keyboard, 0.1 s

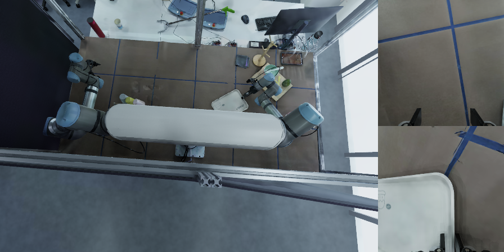R 527 1559 564, -46 85 -27, 74 53 41, 20. L -794 1388 639, -7 99 -13, 97 3 -25, 77. Camera 1581, 1 98 18, 100 -1 0

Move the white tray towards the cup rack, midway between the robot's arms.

L> x1
